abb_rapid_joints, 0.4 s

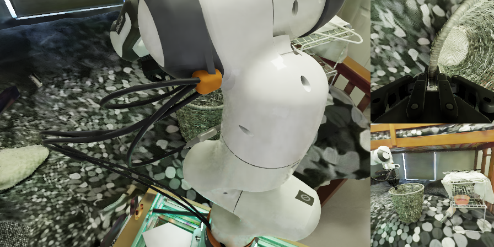R joints -8 -9 55 -136 -3 130 15, 342 334 281, 9 -13 -99, 55 -82 16, 14. Camera -262 7 857, 61 27 -74, 41 -91 0
MoveAbsJ [-7.5,-9.3,55.0,-136.1,-3.3,129.6,14.9], vmax, fine, tool0;
g_MoveTo 14.3;

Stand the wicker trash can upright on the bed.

MoveAbsJ [-7.5,-9.4,54.9,-136.2,-3.0,129.7,14.6], vmax, fine, tool0;
g_MoveTo 5.4;
